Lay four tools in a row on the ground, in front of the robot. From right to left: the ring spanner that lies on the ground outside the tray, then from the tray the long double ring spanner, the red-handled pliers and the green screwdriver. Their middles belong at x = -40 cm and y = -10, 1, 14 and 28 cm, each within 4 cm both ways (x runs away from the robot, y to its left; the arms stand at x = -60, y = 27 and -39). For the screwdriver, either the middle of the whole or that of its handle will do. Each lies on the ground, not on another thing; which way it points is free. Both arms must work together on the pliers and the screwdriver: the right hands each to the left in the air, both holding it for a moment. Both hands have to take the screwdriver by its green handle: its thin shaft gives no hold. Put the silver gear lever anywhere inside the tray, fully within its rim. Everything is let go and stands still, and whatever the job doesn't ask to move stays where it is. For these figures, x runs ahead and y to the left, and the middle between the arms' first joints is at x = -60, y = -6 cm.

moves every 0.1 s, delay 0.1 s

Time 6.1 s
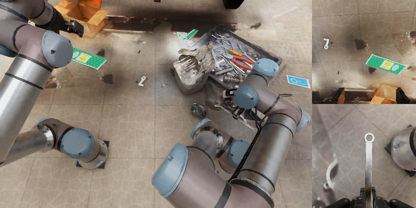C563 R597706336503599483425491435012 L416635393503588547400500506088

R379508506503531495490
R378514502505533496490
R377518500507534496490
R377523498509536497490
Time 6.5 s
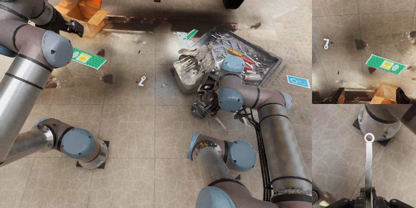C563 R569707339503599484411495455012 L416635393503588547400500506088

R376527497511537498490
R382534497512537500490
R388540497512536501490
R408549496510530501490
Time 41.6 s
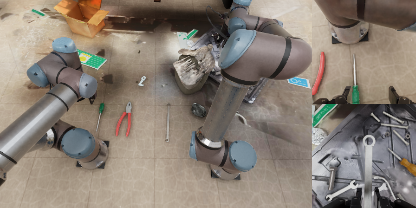C563 R602708451500600507600500501024 L415702352496598479401499517067

R515445398507502500490
R512447395507502500490
R508448394507502500490
R503449393506502500490
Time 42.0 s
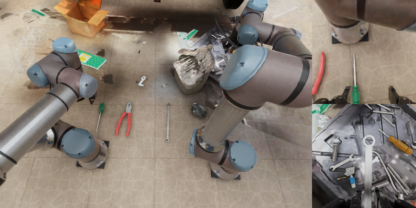C563 R605694428501599513600499499024 L415702352496598479401499517067

R498450392506502500490
R492452392505502500490
R486454392504502500490
R477458393503502500490
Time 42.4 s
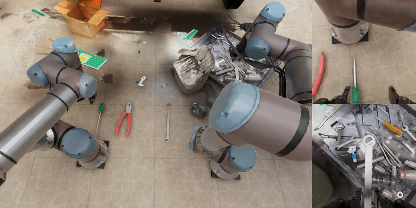C563 R605682402501598518600499497024 L415702352496598479401499517067

R469461394503502500490
R458468398502502500490
R448474401
R436485408500502500490
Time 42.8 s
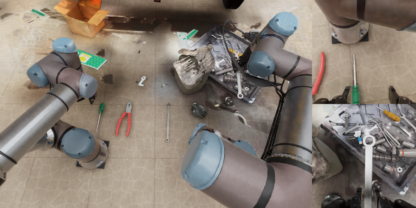C563 R596671374501598520600500495024 L415702352496598479401499517067

R426494414498502500490
R416506424497502500490
R410515433496502500490
R405525444495501500490
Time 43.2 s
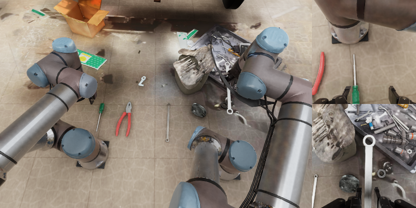C563 R579670357501598519600500494024 L415702352496598479401499517067

R402533452495501500490
R400541463495501500490
R399548471494500500490
R399554478494500500490
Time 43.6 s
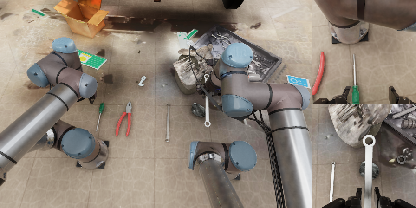C563 R556677346501599514600500493024 L415702352496598479401499517067

R399558484494500500490
R400562489494500500490
R401565493494500500490
R402568497494500500490
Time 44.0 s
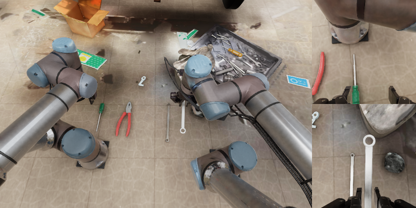C563 R528693343501600508600500493024 L415702352496598479401499517067

R403570500493500501490
R409572503494500501490
R416574504494500501490
R433576504496500500490
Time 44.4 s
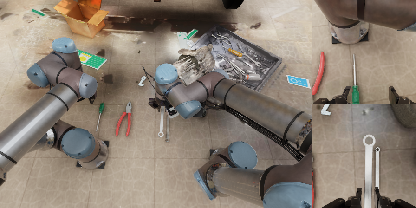C563 R506710344500600503600500492024 L415702352496598479401499517067

R447576503497500500490
R465569502
R479561501
R489545501
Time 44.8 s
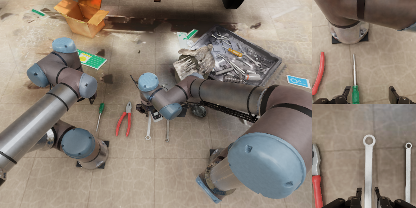C563 R495725345501600500600500492024 L415702352496598479401499517067

R495532500
R498519500500499500518
R499510500500499500518
R499505500500499500518
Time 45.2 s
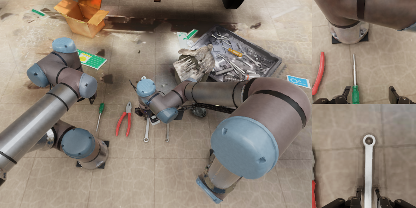C563 R493735345501600500600499492024 L415702352496598479401499517067

R499502500500500500518
R500500500500500501517
hold
hold
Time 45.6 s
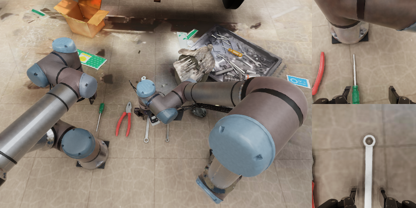C563 R493736345500600500600500493042 L415702352496598479401499517067

hold
hold
hold
hold
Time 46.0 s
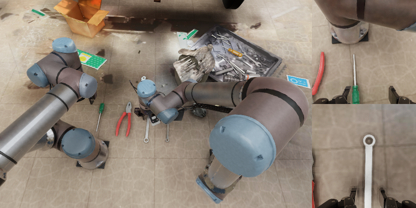C563 R493735345500600500600500493042 L415702352496598479401499517067

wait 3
R500494500
R500487500
R498472505
R496459510500502500500
R491453528500506500500
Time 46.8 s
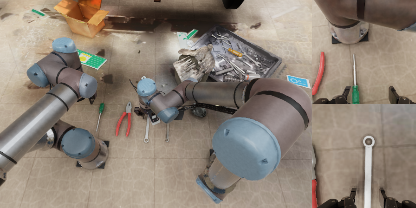C563 R493732345500600500600500493042 L415702352496598479401499517067

R487452544500509500500
R480462569500514500500
R475472588500518500500
R471483604500522499506
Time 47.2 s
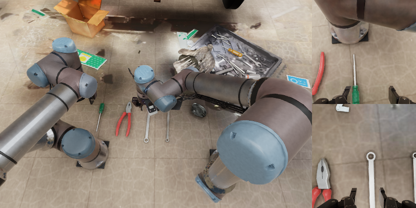C563 R489721357500600500599500484042 L415702352496598479401499517067

R468491613500524499506
R469496610500523500508
R471499605500522500508
R477501585500518500505
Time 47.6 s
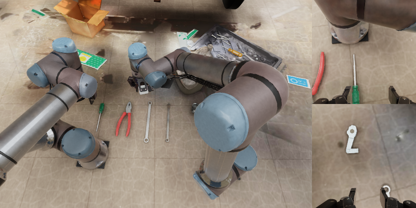C563 R483718380500600500595500468046 L415702352496598479401499517067

R482501567499514500500
R488502544499509500500
R493502526499505500500
R496502514
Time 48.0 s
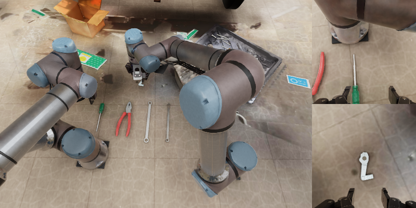C563 R479718398500600500590500456050 L415702352496598479401499517067

R498501506
R499501503
hold
hold
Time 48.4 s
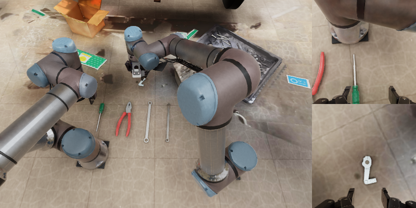C563 R478718400500600500589500455050 L415702352496598479401499517067

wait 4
R504506507
R507512514
R512527528500500500491
R517540539501500500491
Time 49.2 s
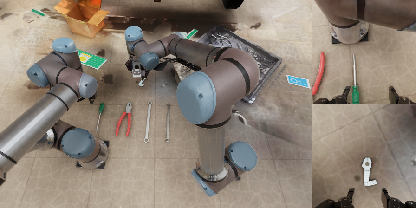C563 R479720402500600499589500455050 L415702352496598479401499517067

R516546537501500500490
R514549531
R509540521500500500495
R506530512
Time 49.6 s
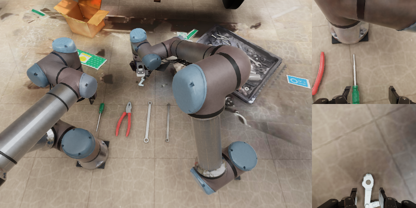C563 R483731411500600500589500454041 L415702352496598479401499517067

R503520506
R502512502
R501507501500500500460
R501504500500500500460
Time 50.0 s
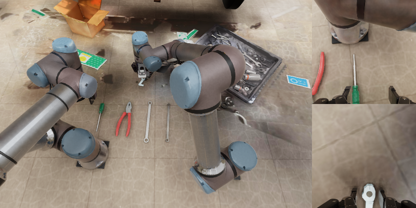C563 R484735412500600500589500454040 L415702352496598479401499517067

R501502500500500500460
hold
R500500500500499500469
R500500500500499500476
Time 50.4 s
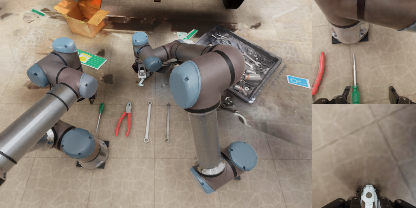C563 R484736413500600500589500454024 L415702352496598479401499517067

R500500499500500500476
R500494499500500500476
R500487499
R502470501
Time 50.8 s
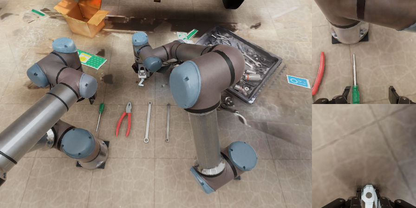C563 R484736412500600500589500455024 L415702352496598479401499517067

R503453504
R510435513501501501490
R517423520501502501490
R529416532501504502490
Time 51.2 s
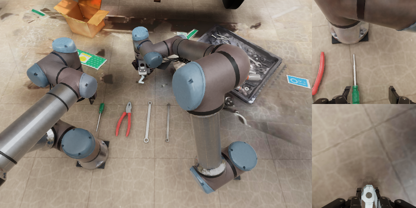C563 R485725414500600499589500454024 L415702352496598479401499517067

R539413541501505503490
R549414549500507504490
R557416553500508504490
R565420555500508504490
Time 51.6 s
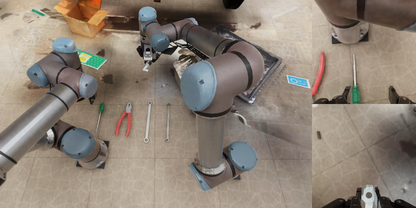C563 R494708422498600500587502451024 L415702352496598479401499517067

R571424555500508504490
R579430553500509504490
R584436551500509504490
R592447546500509503490
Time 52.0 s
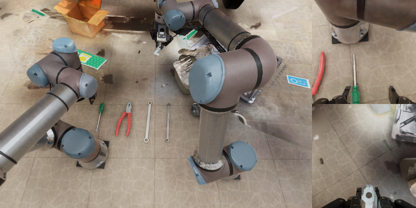C563 R510690435495600499583504445024 L415702352496598479401499517067

R597455543500510502490
R603470536500510501490
R607482531500510501490
R609498524500509500490
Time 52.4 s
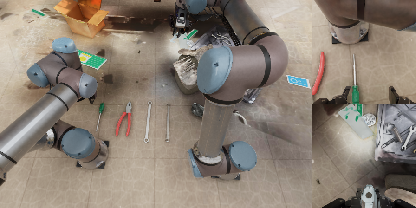C563 R537679446493600500578505437024 L415702352496598479401499517067

R610511518500509499490
R608526511500508498490
R607537506500507498490
R603548501500507497490
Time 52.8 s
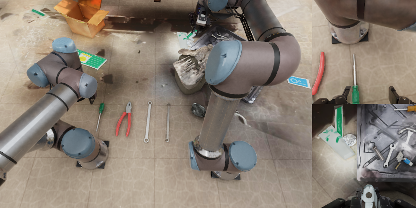C563 R560682450493600500573505432024 L415702352496598479401499517067

R600556497500506497490
R595564493500506496490
R591570490500505496490
R582577488500505496490
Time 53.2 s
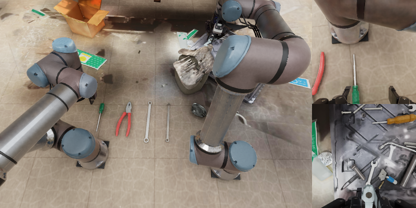C563 R584695449496600500570503428024 L415702352496598479401499517067

R574580488500504496490
R558581489500503497490
R545581491500502497490
R529572494
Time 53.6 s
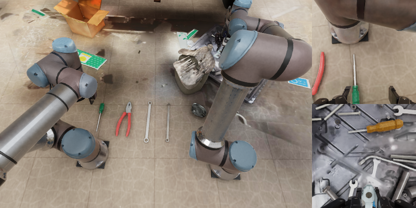C563 R602714446499600500567501426024 L415702352496598479401499517067

R517562496
R509545498
R504531499
R502519499500500500514
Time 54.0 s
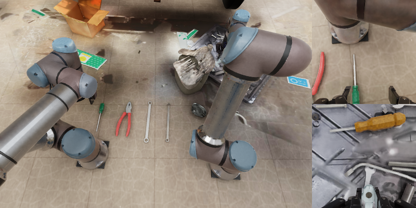C563 R608730445500600500567500425024 L415702352496598479401499517067

R501511500500500500512
R501506500500500500512
R500503500500500500512
R500501500500500500512
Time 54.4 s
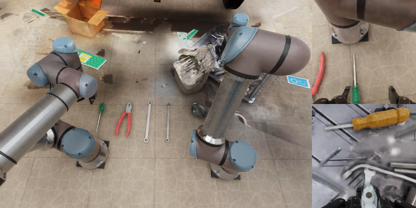C563 R608733445500600500567500425031 L415702352496598479401499517067

hold
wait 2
R500492500
R500485500
R503465500
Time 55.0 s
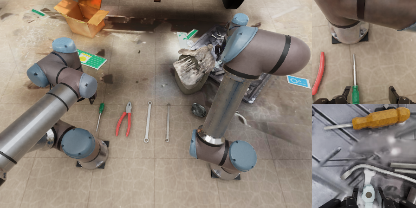C563 R608733444500600499567500425036 L415702352496598479401499517067

R506446501
R512432501
R516423500
R518431500
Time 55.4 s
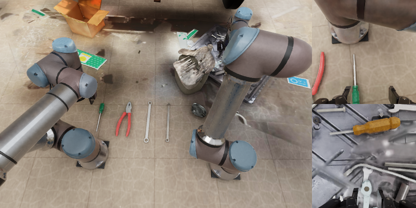C563 R610721445500600499567500425036 L415702352496598479401499517067

R518441499
R514459499
R509474500
R505485500
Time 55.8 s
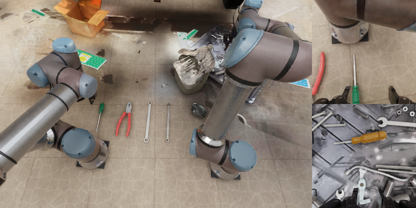C563 R614708444500600499567500425036 L415702352496598479401499517067

R503491500
R501494500
R501496500
R500497501
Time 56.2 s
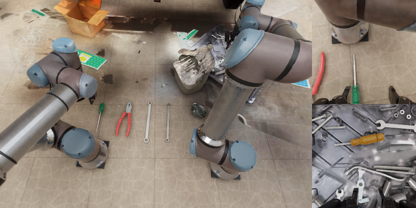C563 R614707444500600500567500425036 L415702352496598479401499517067

R500498501
hold
hold
hold
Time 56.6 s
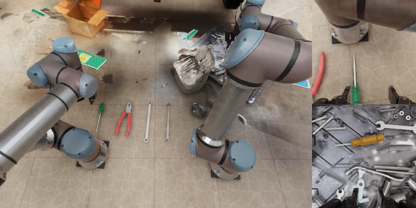C563 R614706444500600500567500425036 L415702352496598479401499517067

hold
hold
hold
hold
